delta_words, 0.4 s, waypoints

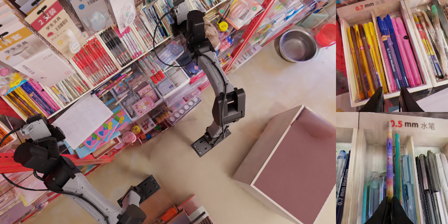R 20 730 595, -48 24 84, 85 -11 52, 5. L -450 702 123, -49 36 80, 87 19 45, 18. Camera 802, 0 98 22, 100 0 0

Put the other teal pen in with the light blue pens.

R right 1 up 2 near 1 tipaway 0 open 12 L right 0 close 1
